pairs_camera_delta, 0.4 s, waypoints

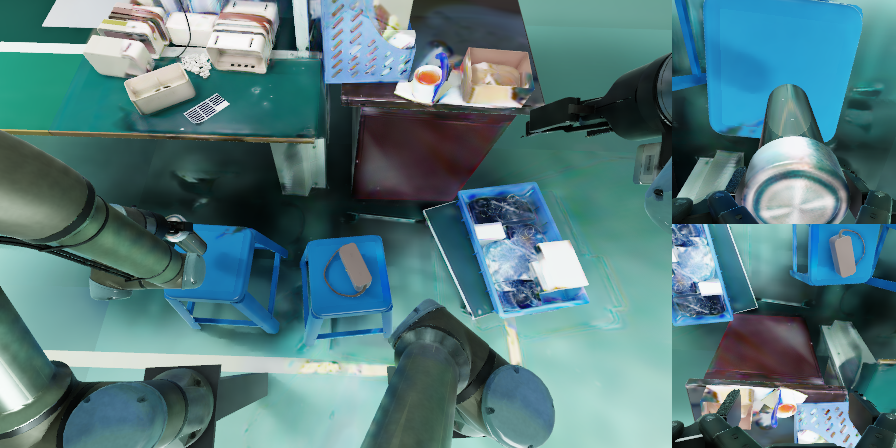R 321 -137 465, -5 -8 100, -100 3 -5, 88. L -471 14 945, -3 6 100, -100 4 -3, 77. Camera 793, 1 -39 -92

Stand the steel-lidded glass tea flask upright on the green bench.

L: position x=+18 y=-111 z=-111 rotation rx=+0.1 ry=+1.0 rz=+2.3 grip=-40
